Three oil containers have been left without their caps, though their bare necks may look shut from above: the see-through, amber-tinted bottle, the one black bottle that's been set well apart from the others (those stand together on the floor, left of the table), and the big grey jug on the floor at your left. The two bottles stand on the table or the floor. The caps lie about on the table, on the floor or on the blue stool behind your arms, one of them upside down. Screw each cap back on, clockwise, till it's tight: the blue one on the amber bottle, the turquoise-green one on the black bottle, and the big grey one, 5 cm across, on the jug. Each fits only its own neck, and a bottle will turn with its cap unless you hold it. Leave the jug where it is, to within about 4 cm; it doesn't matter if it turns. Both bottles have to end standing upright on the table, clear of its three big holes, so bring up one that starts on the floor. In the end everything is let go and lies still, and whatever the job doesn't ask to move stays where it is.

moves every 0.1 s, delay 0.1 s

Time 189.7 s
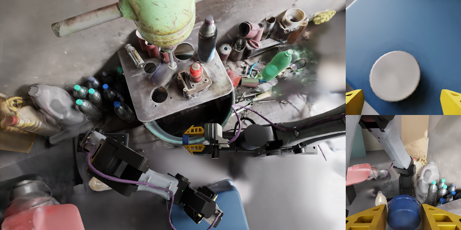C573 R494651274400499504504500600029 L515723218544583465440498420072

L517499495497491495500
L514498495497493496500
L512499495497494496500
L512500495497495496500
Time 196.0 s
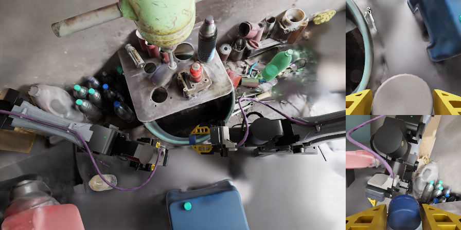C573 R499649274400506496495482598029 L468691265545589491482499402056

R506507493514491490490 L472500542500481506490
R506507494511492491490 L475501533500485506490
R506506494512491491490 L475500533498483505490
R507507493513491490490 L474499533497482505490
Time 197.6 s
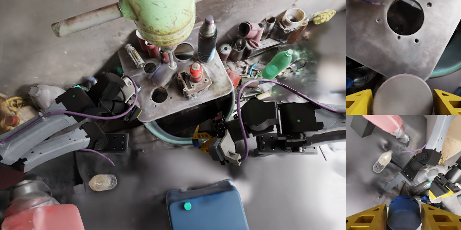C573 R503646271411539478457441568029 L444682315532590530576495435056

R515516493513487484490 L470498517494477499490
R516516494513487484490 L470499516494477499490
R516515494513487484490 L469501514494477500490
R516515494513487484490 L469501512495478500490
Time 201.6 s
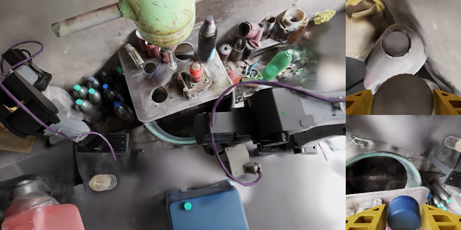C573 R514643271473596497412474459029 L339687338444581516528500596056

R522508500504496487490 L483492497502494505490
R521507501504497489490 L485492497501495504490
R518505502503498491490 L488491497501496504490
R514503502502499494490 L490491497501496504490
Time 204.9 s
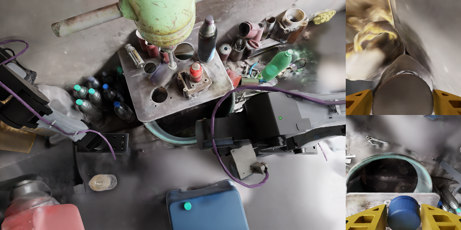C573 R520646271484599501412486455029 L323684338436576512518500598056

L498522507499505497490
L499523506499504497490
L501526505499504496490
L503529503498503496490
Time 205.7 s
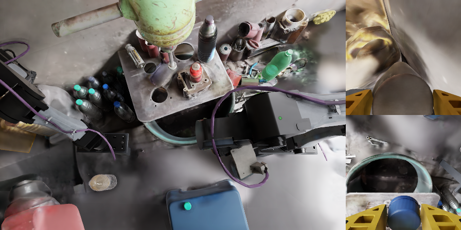C573 R520646271484599501412486455029 L319687341435575514519498598056

L505535499497503495490
L505533499497503495490
L506533498497503495490
L505533499497504495490
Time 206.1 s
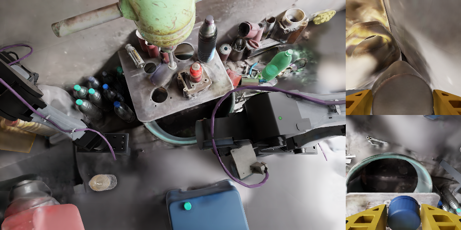C573 R520646271484599501412486455029 L319691341435575514519498598056

L506533498497504495490
L507530498496504494490
L508527498496503494490
L509528497496503493490
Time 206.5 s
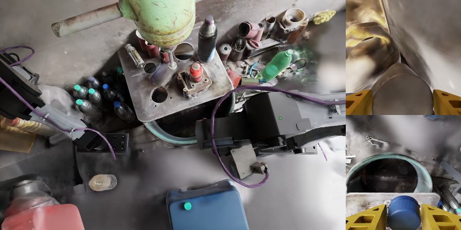C573 R520646271484599501412486455029 L317693342434574515519498598056

L510528496496503493490
L510528496495503493490
L510528496495503493490
L511528495495503493490
L513528492494503492490
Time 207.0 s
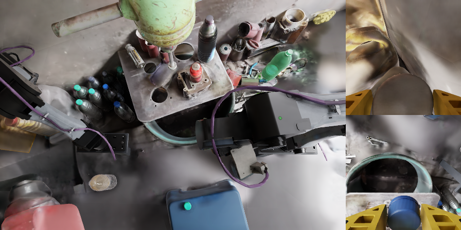C573 R520646271484599501412486455029 L316692343432572516520497598056

L515528490493502491490
L516529489493502490490
L516529489493502490490
L517529489493501490490
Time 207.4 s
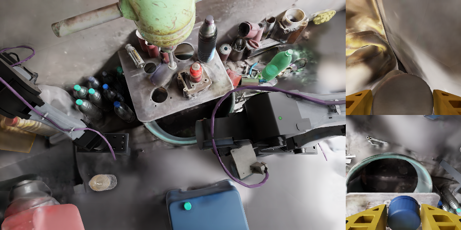C573 R520646271484599501412486455029 L315692344432571517521497598056

L517529489493501490490
L500500500500500500490
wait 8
L502499499499500499490
L502496498498500498490
L505494497498500496490
L507492496497501495490
L510491494496501494490
L511490493496501494490
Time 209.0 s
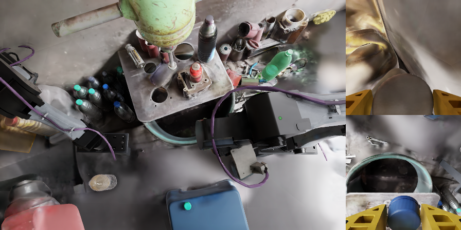C573 R520646271484599501412486455029 L316692343433572516521498598055

L510490493497501495490
L510490493498501496490
L510491494498500496490
L508490494498500497490
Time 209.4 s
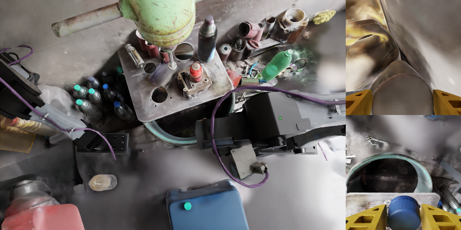C573 R520646271484599501412486455029 L318693342437577514522500598055

L507491494
L506491496
L503489498
L502488498
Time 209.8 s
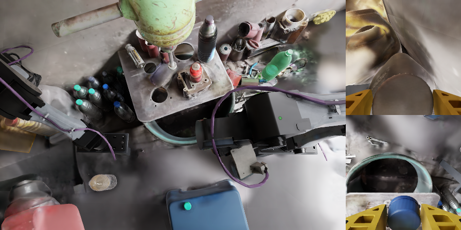C573 R520646271484599501412486455029 L320695341440579513523501597055

L502488498
L502488498
L502488498
L502488498
L502488498
L502489498
L500492500
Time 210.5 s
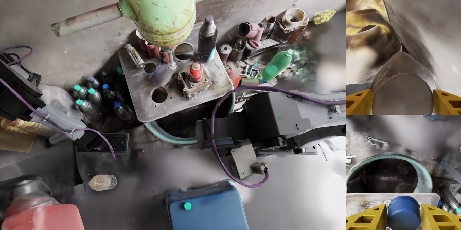C573 R520646271484599501412486455029 L321693340441579513523501597055

L498494502
L498496502
L497497501
L497497501
L497497501
L497497502
L497497501
L497497501
L497497501
L497497501
L498497501
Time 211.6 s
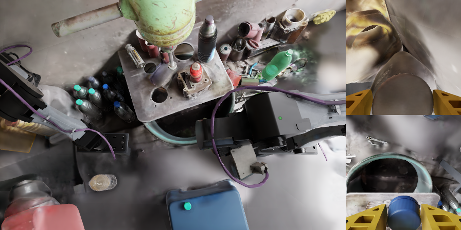C573 R520646271484599501412486455029 L321692340440579513522501597055

L498498502
L498500502
L498501502
L498503502
L499506502
L499508502
L500512501
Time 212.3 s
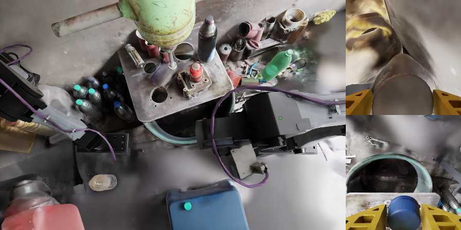C573 R520646271484599501412486455029 L321692340439578513522501598055

L501516500
L501520499
L502524498498500497490
L503526498498500497490
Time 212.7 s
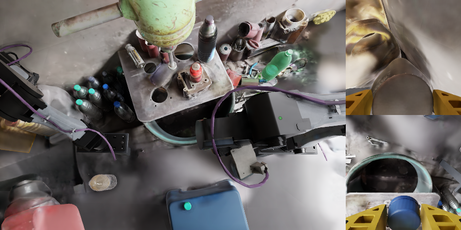C573 R520645271484599501412486455029 L320691341437576515522499598055

L503530498497500496490
L504532497497501496490
L504530497497501496490
L504526497497501496490
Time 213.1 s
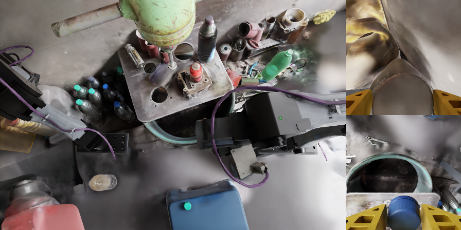C573 R520645271484599501412486455029 L319693342437576515522498598055

L505523498497501496490
L506524497496501496490
L506524496496501495490
L506524496496501495490
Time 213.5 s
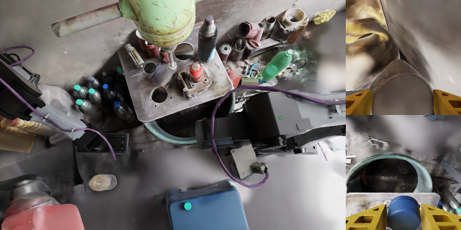C573 R520645271484599501412486455029 L319693342436575516522498598055

L507524494496501495490
L510525493495501493490
L513526492494501492490
L515527490493501491490
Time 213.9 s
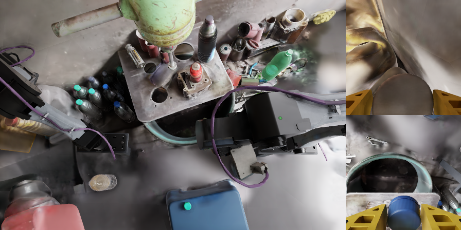C573 R520645271484599501412486455029 L316692343433572517521496598055

L515527490493501491490
L516527489493502490490
L516527489493502490490
L516527489493502490490
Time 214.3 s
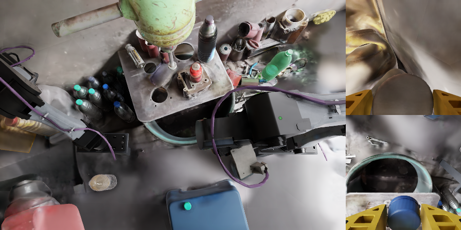C573 R520645271484599501412486455029 L316692344432571517521496598055

L500500500500500500490
L500500500
hold
L501502499
L501502499
L501502499
L501502499
L501502499
L501502499
L503499498498500498490
L504496498498500497490
L507493495497501496490
L510489493496501494490
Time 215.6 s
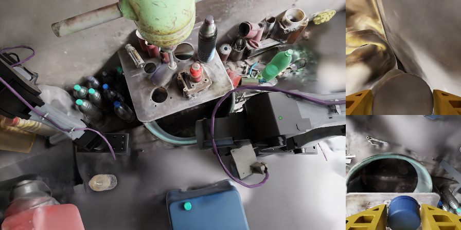C573 R520645271484599501412486455029 L316692344432571517521496598055

L515488492495501494490
L516487491496501494490
L514486493497501495490
L511485496499501497490
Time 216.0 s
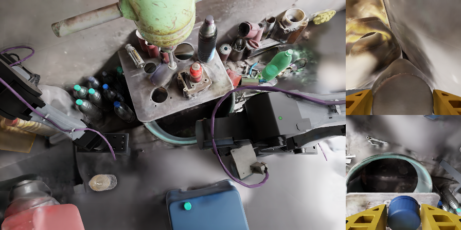C573 R520645271484599501412486455029 L319694341437577513521500598055

L510483497
L509483496501501499490
L510484496
L510486496
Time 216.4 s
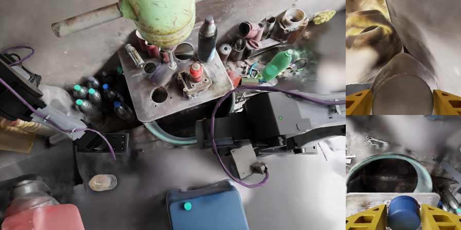C573 R520645271484599501412486455029 L321694340439578512521501598055

L510488497500501499490
L508488498
L507488499
L506488499
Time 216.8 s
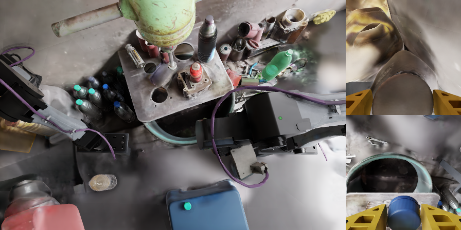C573 R520645271484599501412486455029 L322693339439578512521501598055

L506488499
L506488499
L505489499
L502491501
L498491503503500502490
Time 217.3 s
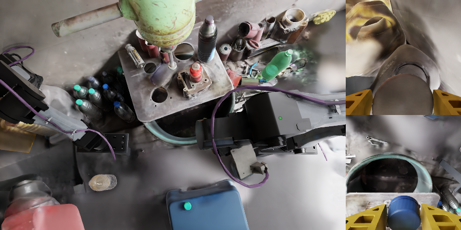C573 R520645271484599501412486455029 L325693338441580511522503598055

L496492505504500502490
L496492506504500503490
L496493506503500503490
L495493505503500503490
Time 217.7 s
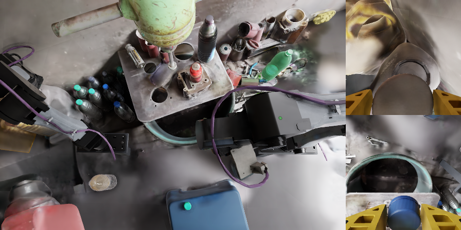C573 R520645271484599501412486455029 L325692337442581511522502598055

L495495505503500502490
L495495504502500502490
L495495504502500502490
L496496503
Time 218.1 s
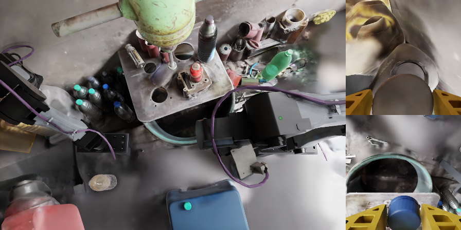C573 R520645271484599501412486455029 L325692338442580512522502598055

L496496503
L497497502
L498498501
L498498501
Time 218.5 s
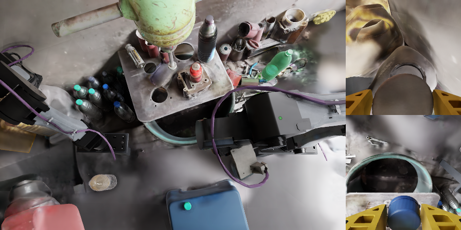C573 R520645271484599501412486455029 L325691338441579512522501598055

L498498500
L499498501
L499498501
L499499501
L499499500
L499499500
hold
L500500501501500502490
L500501502501500503490
L500502501501500505490
L501505500501500506490
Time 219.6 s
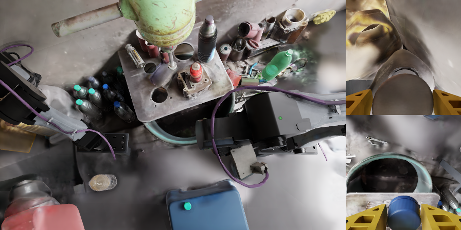C573 R520645271484599501412486455029 L323690340439578514522499598055

L503509498500500507490
L503510497499499507490
L501510496499499506490
L498509496499498506490
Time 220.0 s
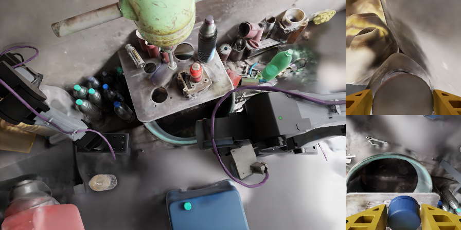C573 R520645271484599501412486455029 L324691341435574517523497597055

L498511495498498504490
L498514494496498502490
L499517493495499500490
L499519492494499499490
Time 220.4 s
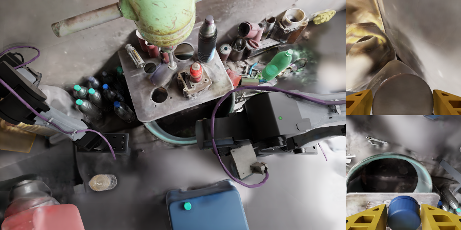C573 R520645271484599501412486455029 L322689342431570519523495597055

L498520492494499498490
L497521493493499497490
L497522494493499497490
L495520495493499497490
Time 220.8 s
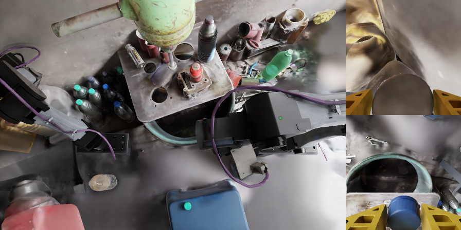C573 R520645271484599501412486455029 L322690343431570519523496597055

L495520494493499495490
L496521493493500494490
L499525491492500492490
L503530490491500490490
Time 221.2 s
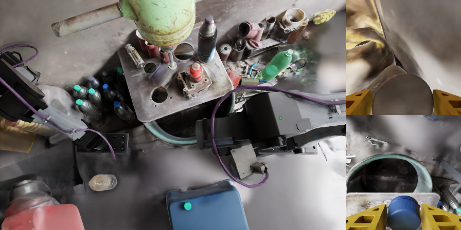C573 R520645271484599501412486455029 L319690344431570519522495597055

L505531490491501490490
L506532490491501489490
L506532490492501489490
L505530490492500491490
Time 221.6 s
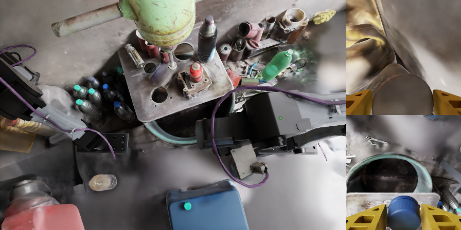C573 R520645271484599501412486455029 L319692344434573518522496597056

L506528490493500492490
L507526490493500492490
L507526490493500492490
L507526490493500493490
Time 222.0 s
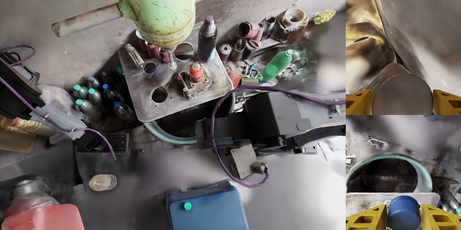C573 R520645271484599501412486455029 L318693344435574518522496597055

L507526489493500493490
L508526489493500493490
L510525489493501493490
L511525489493501493490
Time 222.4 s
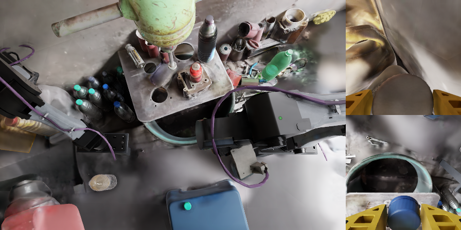C573 R520645271484599501412486455029 L317693344435574517522496598055

L513525489493501493490
L513525489493500493490
L512525489493500493490
L513525489493500493490
L513525489493500493490
L500500500500500500490
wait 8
L501498499500500502490
L502495498500500504490
L505492496500500507490
L508490493500500509490
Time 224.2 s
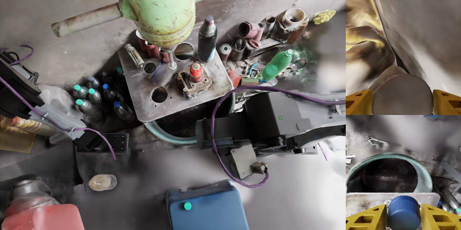C573 R520645271484599501412486455029 L316692344434573517522497598055

L513489490500500511490
L516489490501500511490
L515490493501500510490
L512490494502499510490
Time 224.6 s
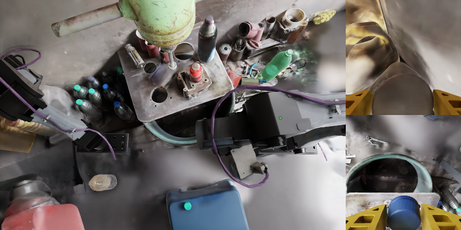C573 R520645271484599501412486455029 L321694341431570517522499597055

L505487498503499510490
L505490498503499509490
L503493499502499507490
L502495500502500506490
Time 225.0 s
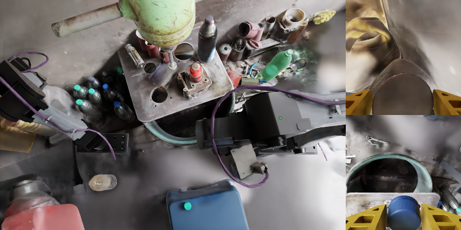C573 R520645271484599501412486455029 L322694340428567517522499598055

L500496500501500505490
L499498501501500504490
L498498501501500504490
L497499501501500504490
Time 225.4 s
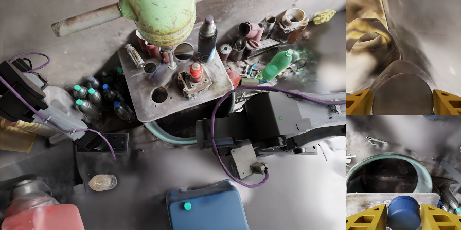C573 R520645271484599501412486455029 L322694340426565517522499598056

L496499502500500503490
L496499503
L496499503
L495499503
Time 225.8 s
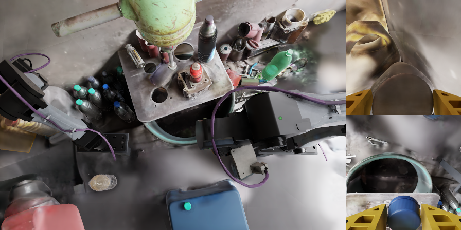C573 R520645271484599501412486455029 L321695341425564517521499598056

L495498503
L493497503
L492498504
L492498504
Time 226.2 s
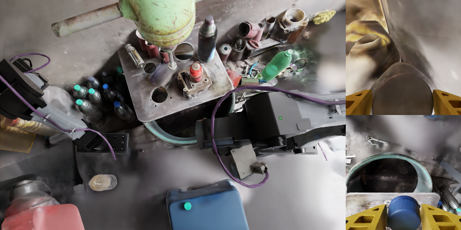C573 R520645271484599501412486455029 L321695341425564517522499598055

L493498503
L494498502
L495498502
L495498502
L495498501
L495498501
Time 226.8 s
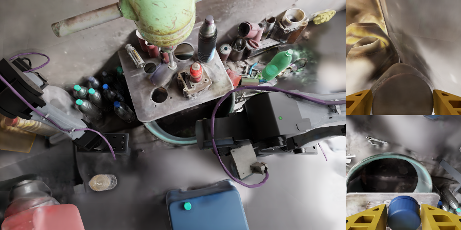C573 R520645271484599501412486455029 L320695342425564517522500598055

L496498501
L496498501
L496498501
L496498500
L496498501
L496498501
L496498501
L496498501
L496499501
L496499501501500500490
L497500501500500498490
L497501501499500496490
L498503501499500495490
L499505500499500494490
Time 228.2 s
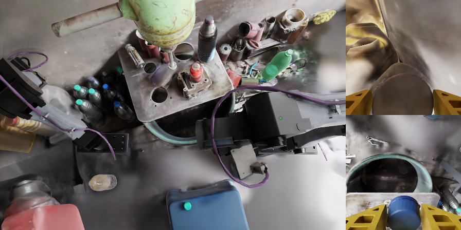C573 R520645271484599501412486455029 L319695342427566517523500597055

L500507500499500494490
L501510499499499493490
L502512498498499494490
L503513498499499494490
